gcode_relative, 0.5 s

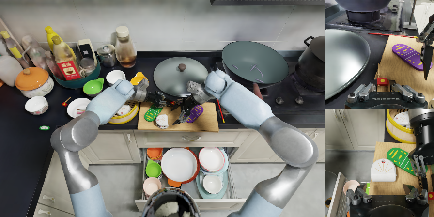R 529 -32 71, -3 57 -82, 100 5 0, 82. L 649 -36 27, 17 -80 -58, -98 -21 0, 23. Camera 2 18 891, 58 0 -82, 0 -100 0

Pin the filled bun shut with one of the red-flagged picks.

T1 G91 G1 X0.0 Y0.0 Z0.0 A0.0 B0.0 C0.0 S82.5
T2 G91 G1 X-0.9 Y0.1 Z31.4 A0.1 B0.0 C0.2 S0.0
